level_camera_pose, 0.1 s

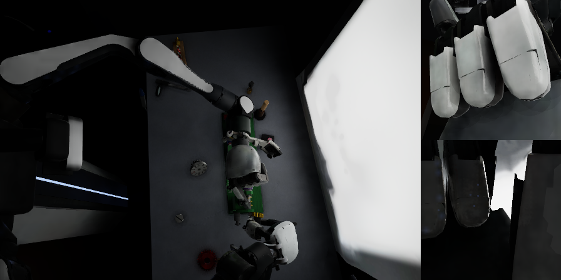R 137 744 -22, -24 69 68, -95 -30 -3, 17, tips 33 93 68, 35 49 73, 22 72 5, 35 72 -11, 50 70 -24. L 115 722 72, -17 83 -54, -15 -56 -82, 91, tips 28 -132 75, 34 -14 79, 19 -71 12, 34 -70 -2, 41 -78 -26. Camera 866, 0 96 29, 100 0 0
R534686245476569568405470497017t500500500i500500500m500500500r500500500l500500500 L529680268483583446485444418091t500500500i500500500m500500500r500500500l500500500

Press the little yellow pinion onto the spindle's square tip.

R534686241477571567405469501000t501500500 L529680269483582446486443419094i500499500
